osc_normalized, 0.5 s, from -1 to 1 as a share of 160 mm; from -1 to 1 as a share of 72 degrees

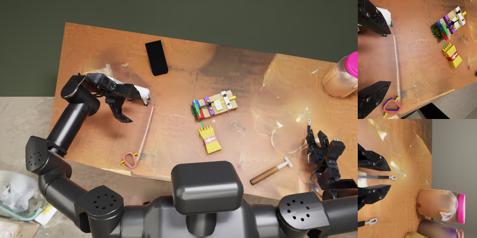R 370 -562 67, 86 -15 -50, -17 -99 0, 32. L 452 223 134, -16 -48 -86, -94 33 0, 99. Camera 13 58 1315, 32 -1 -95, -1 -100 1

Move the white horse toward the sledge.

[0.000, 0.000, 0.000, 0.000, 0.000, 0.000, 0.37, 0.344, 0.110, 0.003, 0.190, -0.059, 0.013, -0.94]
